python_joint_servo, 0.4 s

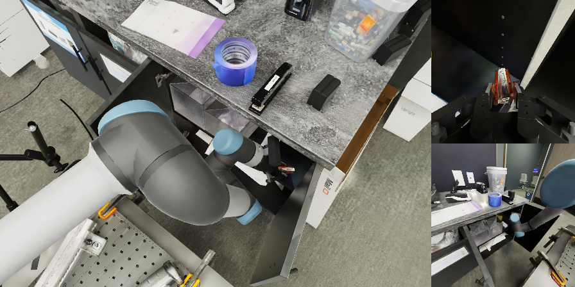R joints -194 -7 75 -194 -116 31, 759 -163 -284, 40 -55 -73, -80 -59 1, 29. Camera 319 -217 713, 35 26 -90, 60 -80 0
arm.servo_j([-3.387, -0.123, 1.313, -3.383, -2.028, 0.538])
arm.gripper.move(0.029)

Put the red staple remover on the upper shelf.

arm.servo_j([-3.415, 0.017, 1.056, -3.284, -1.910, 0.413])
arm.gripper.move(0.000)
